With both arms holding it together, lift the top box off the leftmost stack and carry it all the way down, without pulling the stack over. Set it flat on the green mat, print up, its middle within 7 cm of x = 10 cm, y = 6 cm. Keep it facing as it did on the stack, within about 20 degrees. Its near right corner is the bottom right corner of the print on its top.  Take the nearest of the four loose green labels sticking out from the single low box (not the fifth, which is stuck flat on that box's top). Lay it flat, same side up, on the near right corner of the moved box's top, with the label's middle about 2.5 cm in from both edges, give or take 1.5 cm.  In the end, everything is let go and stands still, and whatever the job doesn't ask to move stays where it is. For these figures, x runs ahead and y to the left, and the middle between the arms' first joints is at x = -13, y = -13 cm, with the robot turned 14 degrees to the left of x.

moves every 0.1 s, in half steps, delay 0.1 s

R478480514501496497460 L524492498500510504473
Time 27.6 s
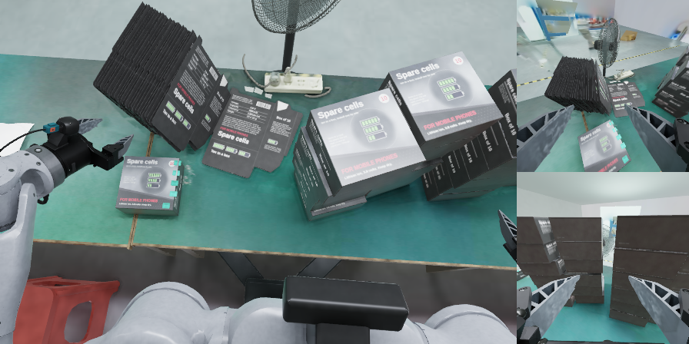C570 R621663291471526592595500530079e593654172 L425666331537558572589499455079e405639209

R457460526501494497460 L547484499498520508473
R436436541500486491472 L575476499498532513485
R427426550497480486491 L590470498498540517500
R426422555494474481500 L599468497498542517500
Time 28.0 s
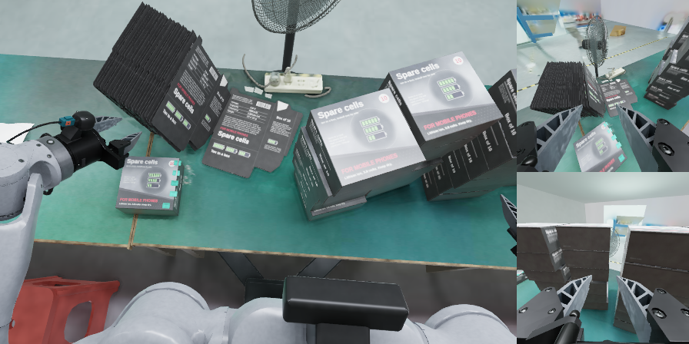C570 R611652298465529589593497537038e599652175 L438661330547563563578505437052e402636215

R432426554491470480500 L598468498498542517500
R437430551486466476500 L598468498496542518500
R443434550485466474500e615456608 L598468498496542518500e484468589
R448440547483464473500e605448622 L598468498499542519500e489462595
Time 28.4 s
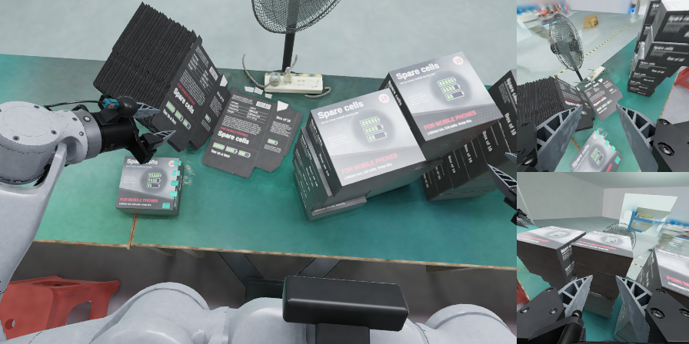C570 R598640307452544576582490557037e619644190 L458655329555570545555511417052e398628230

R454440544482464471500 L595464502501540518500
R457448538479466471500 L592466501498540517500
R457456533477468471500 L593468498496542518500
R457468526477470471500 L594466500498542517500
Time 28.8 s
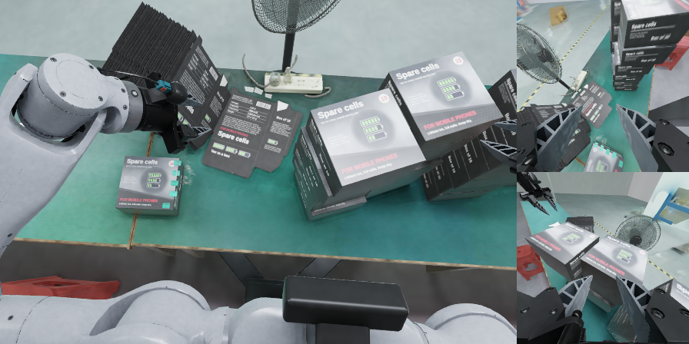C570 R590629314447564555563486576037e634630213 L477649329556578527527514405052e399616249

R460474518477470471500 L596466499498542517500
R459482509476474474500 L594468500498542517500e555404591
R459486505479478475500 L594468500498542517500e570400585
R458496491483484478500 L588468501500538521500
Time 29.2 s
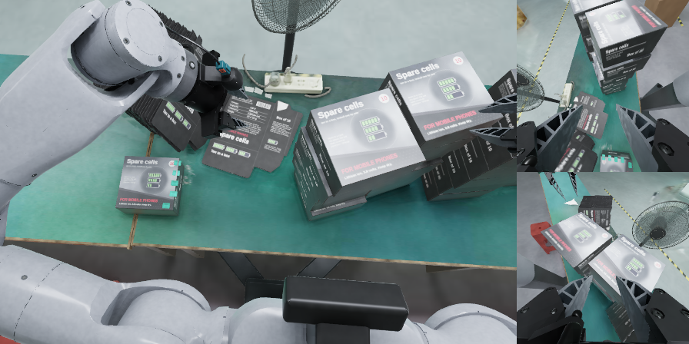C570 R582627315452582532546492589037e637614230 L496642328553584509495513401052e409600269

R460500481486490478500 L591468499499540519500
R458506466489498481500 L595468497498542517500
R452518456490502483500 L595470497498540517500
R458528453494504490500 L579476497499532514500e605440540
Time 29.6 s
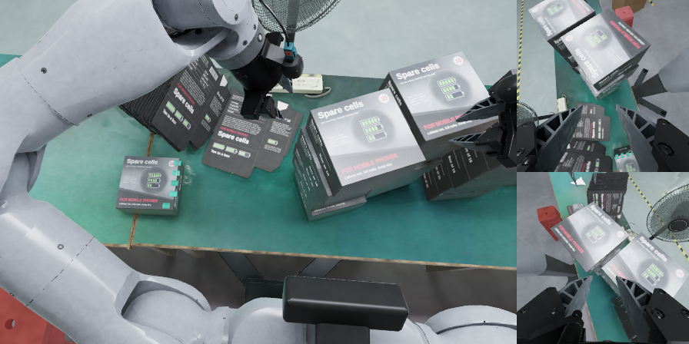C570 R573630309461590521542497591037e634602232 L514636327542591494465509407052e427586282

R471524457499510489500 L564482501500526512500e593448523
R486508476502508492500e480448452 L531490503500514509500
R503496494505502493500 L511496503
L499500503
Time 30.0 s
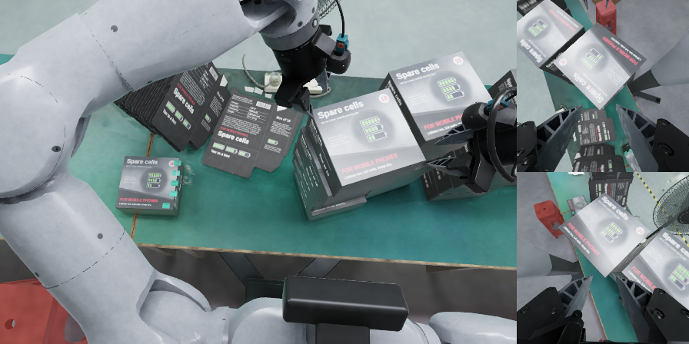C570 R569633304466591523546495589037e631593225 L523633327536593488454507412052e440579286

hold
hold
hold
R499530503 L504530500
R498558505498502501500 L508560498
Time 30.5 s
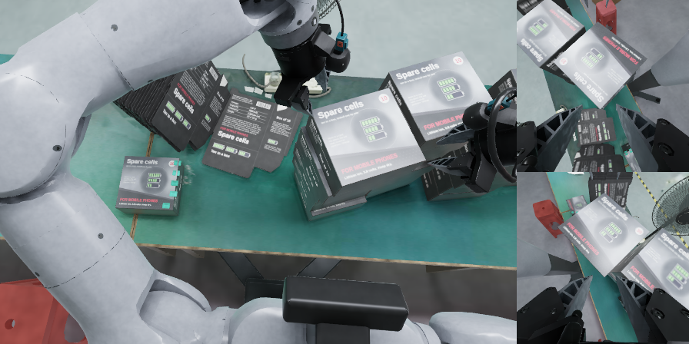C570 R569635305467591524546493589037e632594225 L523634328537593490454508412052e440580287

R497568502 L505574493
R495566498e506514499 L502570495
R488538502e495484498 L508540493
R485510506 L514514488
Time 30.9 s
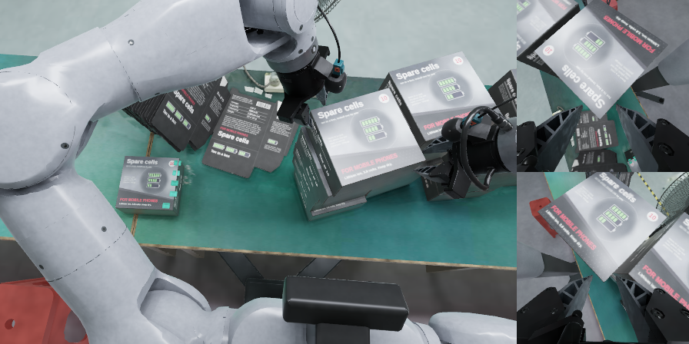C570 R568646305465591523547496588037e633597227 L524647327536593489454507411052e439582289

R487502510 L517502490
R486504508 L516502488e512488498
R491500505500500500491e479456496 L510500492500500500492e509488495
R497500502500500500491e477452488 L503498496500502500492
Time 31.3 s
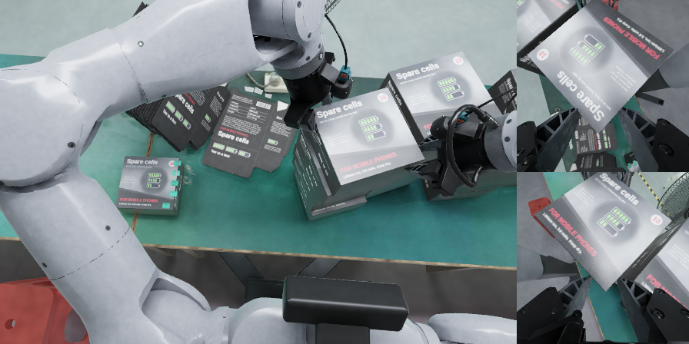C570 R565646307465591523547495588036e631592227 L527647326536593489455507411051e441582289

R502488499501500497493 L504486495499502498493
R502476499501500497494 L504476495499500498495
R499462503500500500495e473456485 L505462497
R500452504e466446480 L506452499
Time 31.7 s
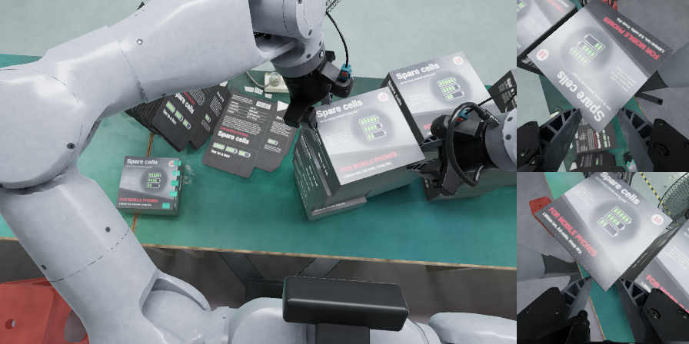C570 R565643306466591522546496589033e627585225 L526644326535593488454506411047e441581289

R503468505503500498506 L508466498502502499506
R503486505 L506484499
R499496503 L505496497
R499496503 L505496497
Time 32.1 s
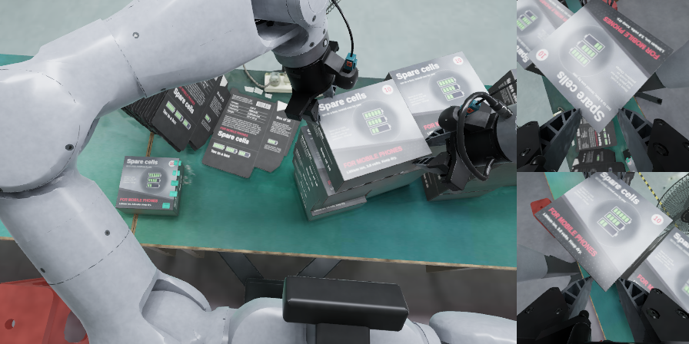C570 R565639306467592523546495588032e624579224 L527640326535593489454507411047e441579287

R499496503 L503496498
R499496503 L503496496
R498496501 L503496496
L503496498
L503498498
L503498498
L503498496
L503498496
L503498498
R471496502 L482496496
R443496504 L459494496
R425496501 L441492492
R421498498e445438521 L434494489
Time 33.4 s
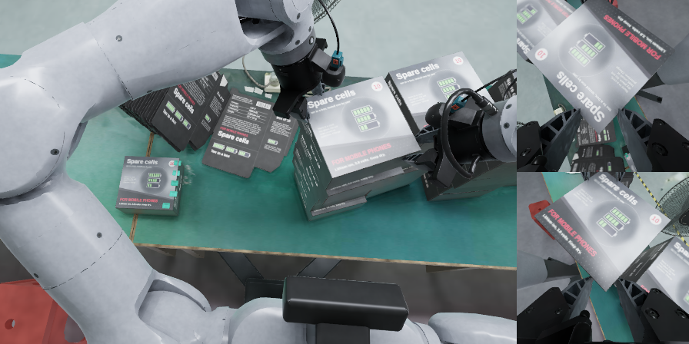C570 R557639307467591524548494588032e620575227 L518640327535593490455507411046e436580285

R409500498e429424521 L421494489
R401500498 L412496490
R392504499500498500500 L404500492e444508453
R385510500 L398504493e447510450
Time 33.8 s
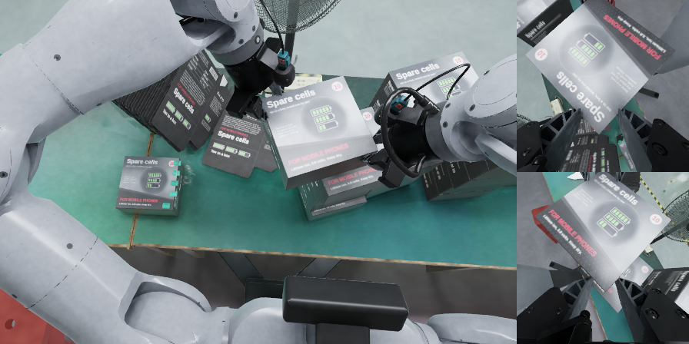C570 R538639307466591523548496588032e607563233 L499640327535593490454507412046e424583278

R385518500502500499500e394442536 L398512493496502497500
R388522501e386450534 L400520494498504497500
R393534500503500496500 L405534494
R394544499501502497500 L407544493498504497500e461526462
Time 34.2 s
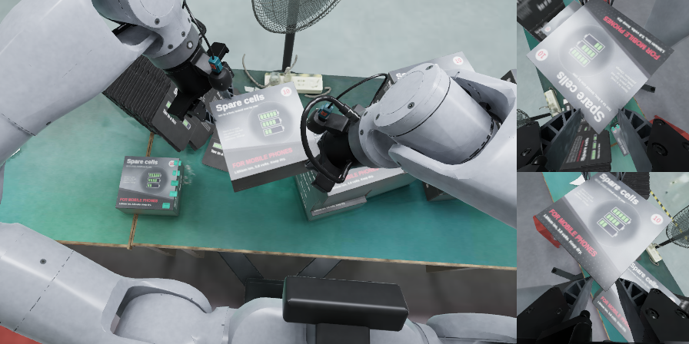C570 R515643306467591524550496587032e587554240 L477644327535593489452507413046e415588269

R403562495 L417560491496506497500e468524467
R410572495502502499500 L424570492497504499500
R424586492502506499500 L441586489499506498500
R438596487502506499500 L456598488498508497500
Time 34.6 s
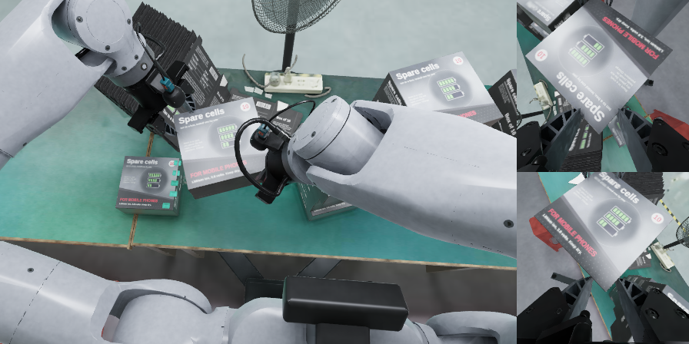C570 R498658305468591525553495585032e568553250 L460658327534593488448508415046e408594265

R455606481500506500500e433528569 L472606483496508497500e493520499
R465610478500506500500e445540581 L484610479495508498500e499512507
R474612473498506501500 L492612477496510500500
R481612474497506499500 L501614477495510498500
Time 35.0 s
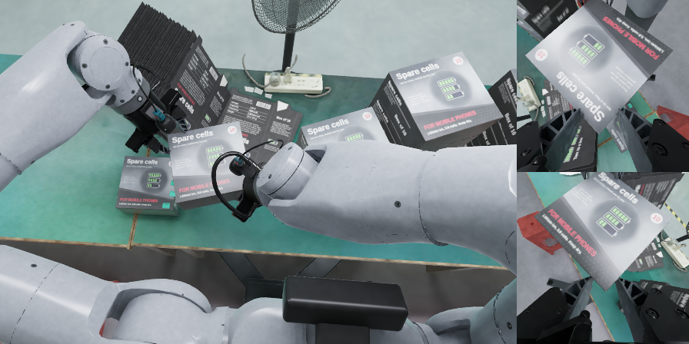C570 R491679301470591528558494581032e555560264 L455680325533593486443508418046e407599265

R490610474497506499500e466570590 L509612475495510498500
R494606476498508501500e481582598 L510608474495510498500
R492600470496508505500 L512600473495510498500
R494594473497506502500 L515596473496508500500
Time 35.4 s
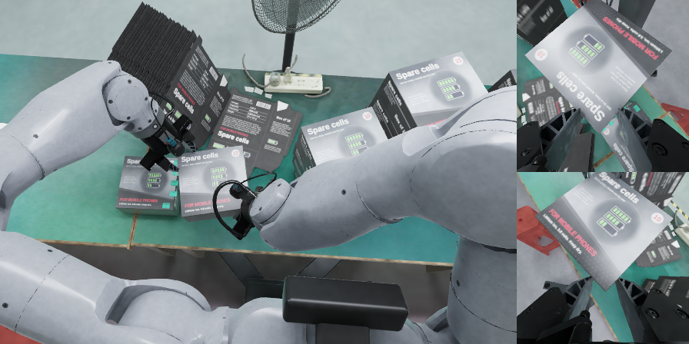C570 R491701296472591529563495578032e547573279 L456701323533593483438508422046e409603271

R498586480500506500500e485588563 L515588478496506500500
R498582480500506500500e499594564 L514584476496508500500
R496576477496506505500 L513578474497508499500
R499572482 L516574475
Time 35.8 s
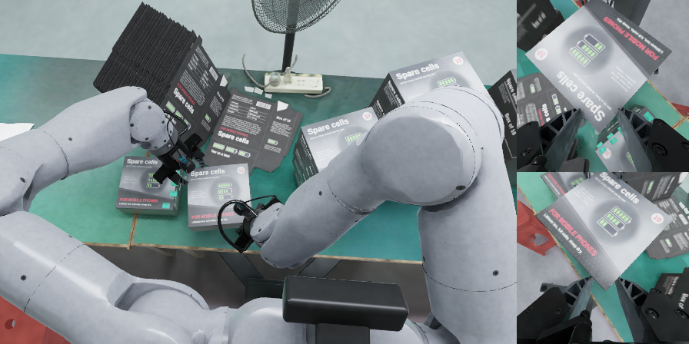C570 R492717292473592530566495575032e544589289 L459718320532593482435508425046e412607278

R502566487e503580535 L514566476
R500562488e516582537 L512562477
R496550493 L508550482
R495538498 L507540487
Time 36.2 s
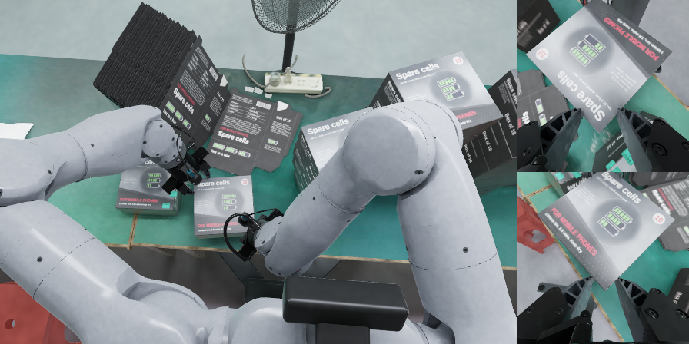C570 R493729289473592529566495575031e543602294 L460730318532593481434507425046e415611283

R493528504 L506532490e525502528
R493526504e511540512 L504530491e527498528
R500514496501500502514e521532513 L492516498496502500514
R508504489499502503506 L486506503497502499506
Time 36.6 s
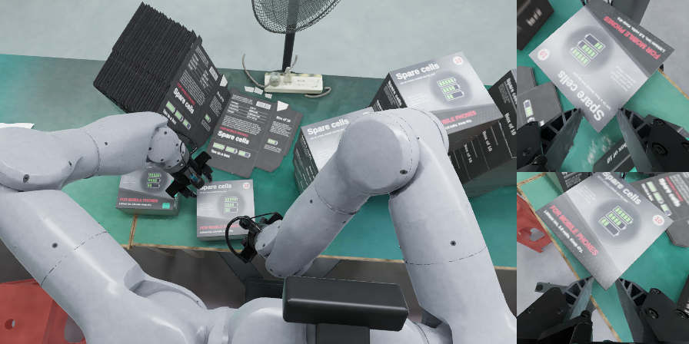C570 R493734289473591530566494575036e543608296 L460734318533593481434508425051e419612287

R508500489 L488506502
R507502492 L491504500e508496507
R503502498 L495504498e508496507
R503502496 L495502498
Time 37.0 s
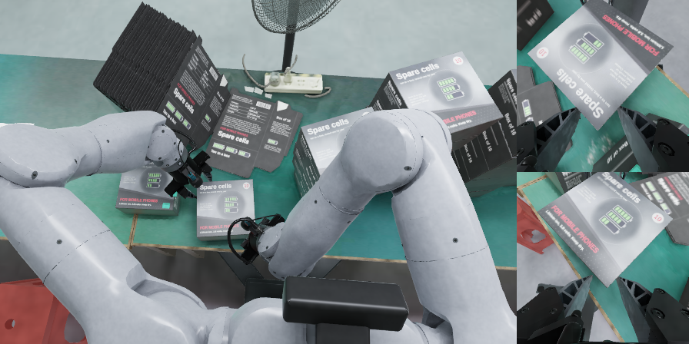C570 R494734289472591530566495575038e545609296 L460735318533592480434508426052e420612288

R503502496 L495502498
L496502497
L496502497
hold
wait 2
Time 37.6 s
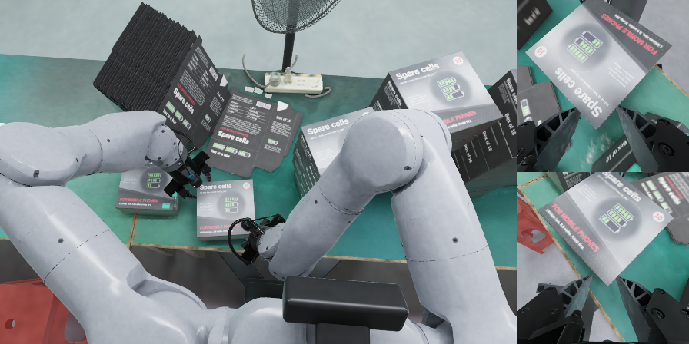C570 R494734288472591530566495575038e545608296 L459735318532593480434507426052e419611287

hold
R500476500501498497500 L499478503
R500452500 L496454505
R494416506502496499500 L494444510500490504500
R494394510501494497500 L492444511503482510500
R493370520503494496500e577412482 L483458503504472516469
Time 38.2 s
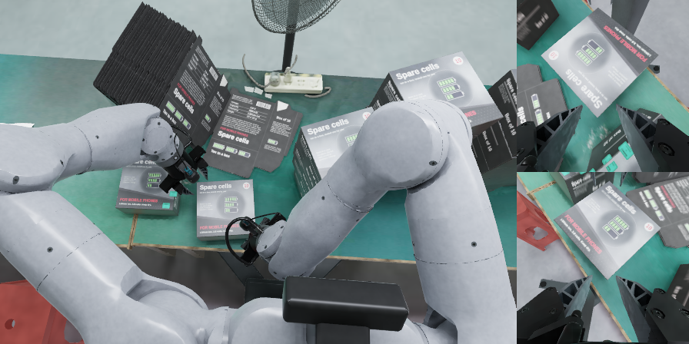C570 R494720287475593528563494577038e551598294 L457726320529594483438505421052e417607283

R493358524503494498500e591410474 L474470494506464519469
R495354528501496502500 L471482484505462520482
R500352532504496503500 L471488482505462520500
R505356538504496503500 L469492478505462520500
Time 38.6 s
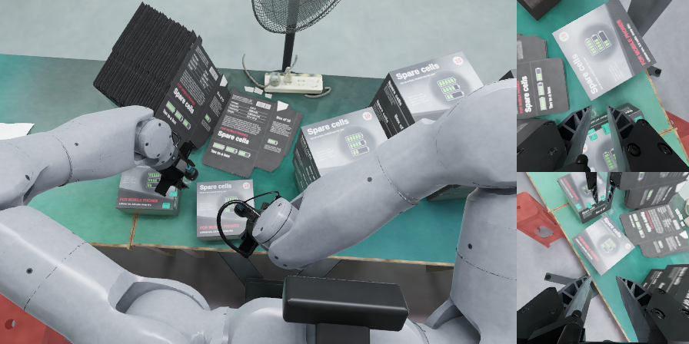C570 R495693290476594526559492580038e567581287 L450722318516598493463500407022e412602276

R511360540 L468492476505462520500
R521368546503500505500 L467492477505462520500
R529374548503500505500e592470439 L467492477505462520500
R543386549 L484496484501478511500
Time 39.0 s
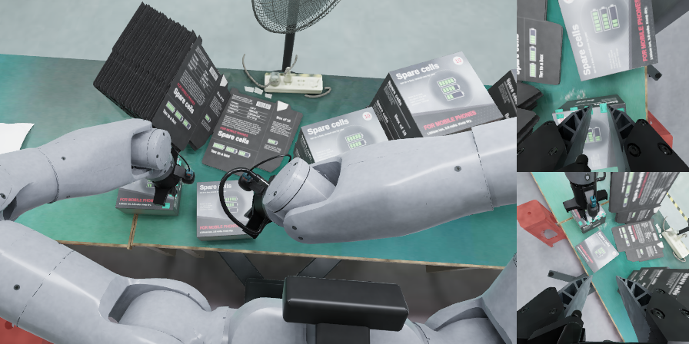C570 R500668297476594525556492582038e585571276 L442720314500600500491500400022e409601271

R551394550501502506500 L501498493
R569412551502502508500
R583424550500504509500
R581448539498506508500e582526445
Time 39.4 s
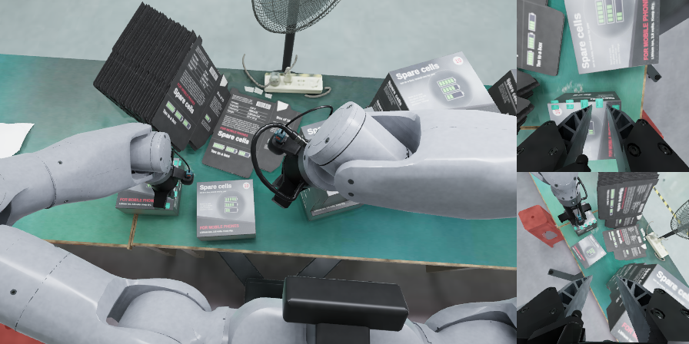C570 R515651305474594524556494583038e602572266 L441720313500600500494500400022e409600270

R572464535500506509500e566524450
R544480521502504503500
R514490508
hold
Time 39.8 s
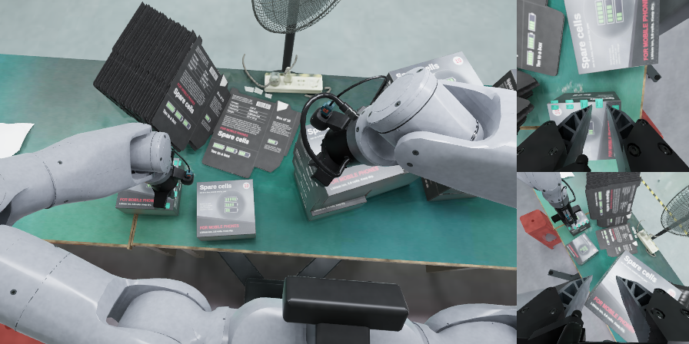C570 R524647310472593525558495581038e612576259 L441720313500600500494500400022e409601270

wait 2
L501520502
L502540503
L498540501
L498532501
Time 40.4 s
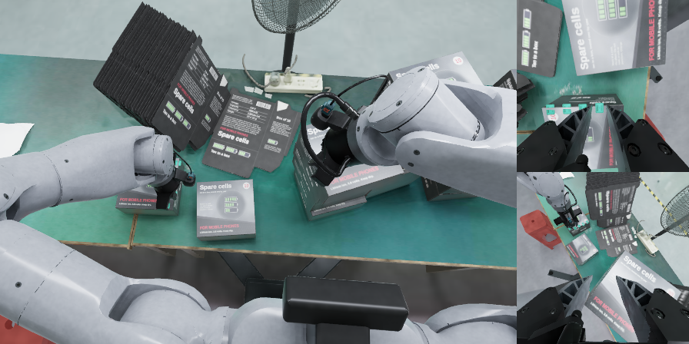C570 R524647310472593525558495581038e612575259 L442726313500600500494500400022e410603273

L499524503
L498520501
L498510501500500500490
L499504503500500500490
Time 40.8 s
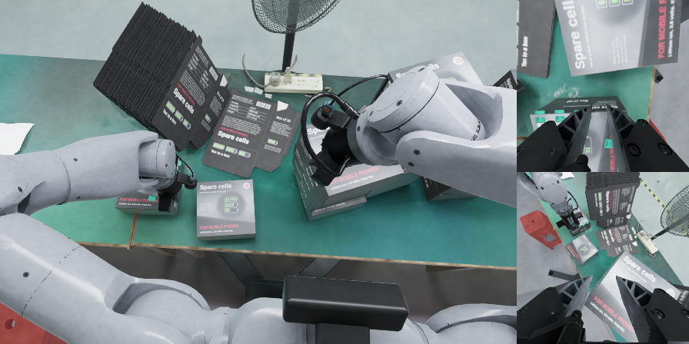C570 R524647310472593525558495581038e612575259 L442729313500600499494499400017e410605275

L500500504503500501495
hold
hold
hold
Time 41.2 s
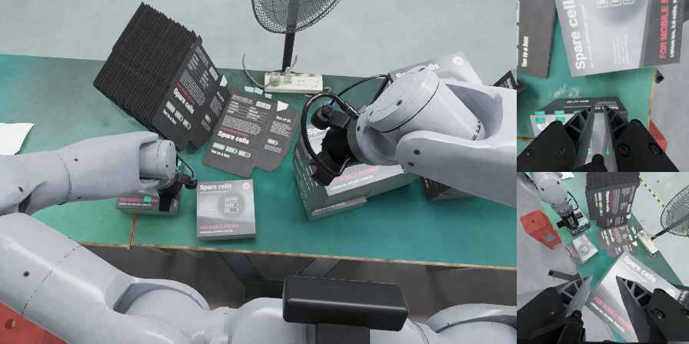C570 R524647310472593525558495581038e612575259 L442729313500600500494500400012e410605275

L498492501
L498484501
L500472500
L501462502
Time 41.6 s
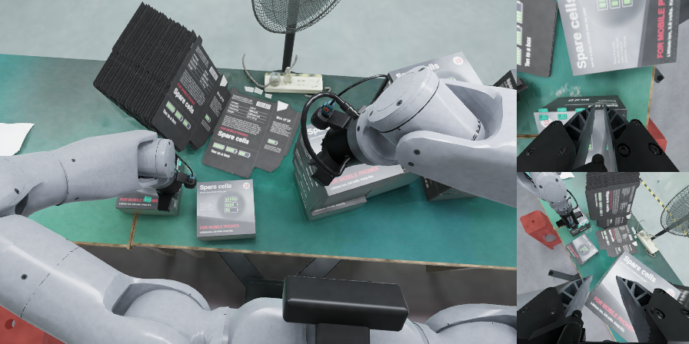C570 R524647310472593525558495581038e612575259 L442726313500600500494500400012e410604274

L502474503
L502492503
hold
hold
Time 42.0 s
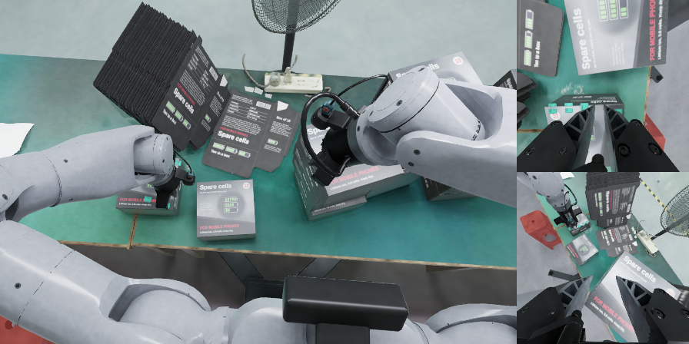C570 R524647310472593525558495581038e612575259 L442723314500600500494500400012e409602271

L475494500500500500540
L451486502500500500540
L423476511500498500533
L409470514500498500514
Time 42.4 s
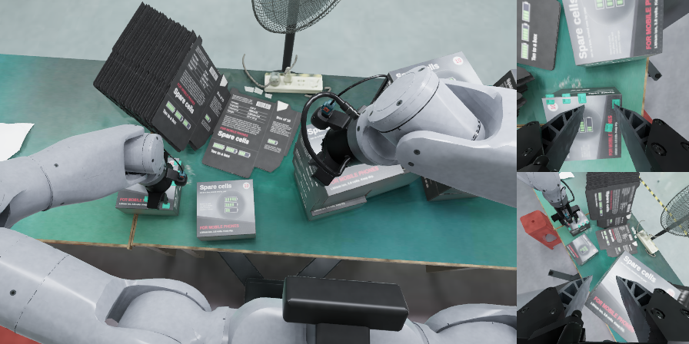C570 R524647310472593525558495581038e612575259 L433721313500600499493499400054e407601267

L399468515503498501505
L400468514
L416474513
L431478511
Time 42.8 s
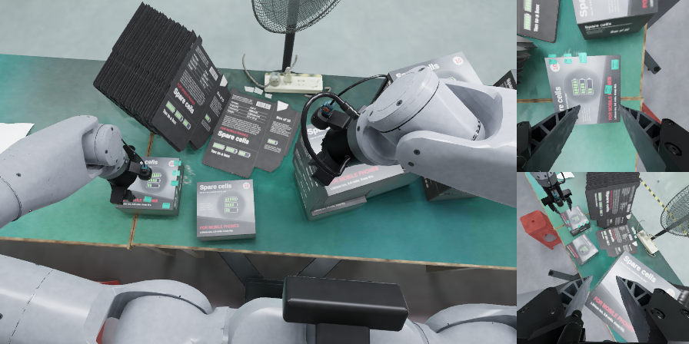C570 R524647310472593525558495581038e612575259 L415715316500600500493500400059e404600259

L463488507e494504485
L487496505e495508491
hold
hold
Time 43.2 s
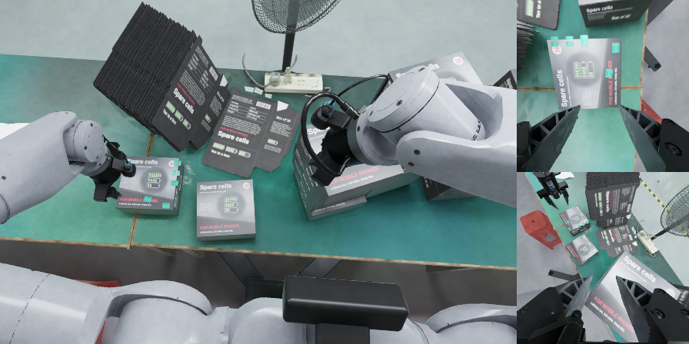C570 R524647310472593525558495581038e612575259 L410714316500600500493500400059e403600257

hold
hold
L525516488500508500462
L552534473500516500462
L568548462497518499476
